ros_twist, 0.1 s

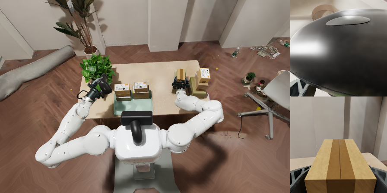R 599 -336 158, 98 -11 -17, -12 -99 0, 64. L 444 263 348, 84 -53 11, -21 -50 -84, 50. Camera -199 -46 1256, 49 1 -87, 0 -100 -2

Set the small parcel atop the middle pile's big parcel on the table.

right_twist: {linear: {x: 0.000, y: 0.000, z: 0.000}, angular: {x: 0.00, y: 0.00, z: 0.00}}
right_gripper: {position: 0.023}
left_twist: {linear: {x: 0.000, y: 0.000, z: 0.000}, angular: {x: 0.00, y: 0.00, z: 0.00}}
left_gripper: {position: 0.005}
